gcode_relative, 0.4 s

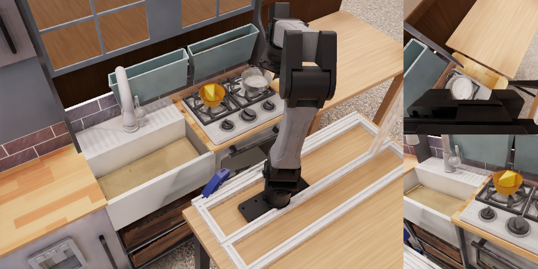R 313 -209 93, 40 -41 -82, -85 -51 -15, 28. Camera -318 420 812, 56 -34 -75, -52 -85 0

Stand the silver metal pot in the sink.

G91 G1 X12.5 Y-13.2 Z-27.5 A0.0 B0.0 C0.1 S27.9
